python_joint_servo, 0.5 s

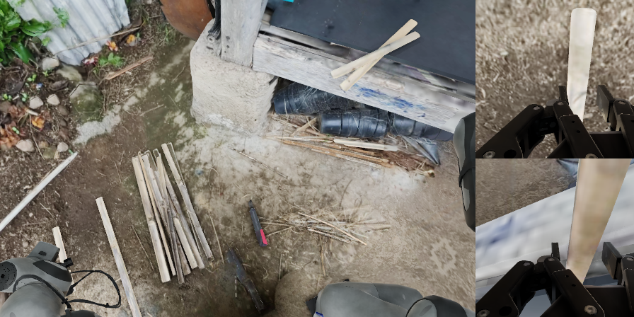R joints -29 -25 -27 -121 -27 127 31, 233 -825 506, 12 -51 -85, 97 23 0, 48. L joints -7 24 22 -133 -34 160 45, 526 476 47, 16 0 -99, 0 100 0, 35. Camera 144 -8 1271, 36 -18 -91, -45 -89 0
right.servo_j([-0.515, -0.438, -0.480, -2.115, -0.470, 2.214, 0.543])
right.gripper.move(0.048)
left.servo_j([-0.129, 0.414, 0.390, -2.318, -0.586, 2.796, 0.780])
left.gripper.move(0.035)

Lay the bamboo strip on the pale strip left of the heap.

right.gripper.move(0.000)
left.servo_j([-0.175, 0.352, 0.441, -2.337, -0.514, 2.759, 0.719])
left.gripper.move(0.060)
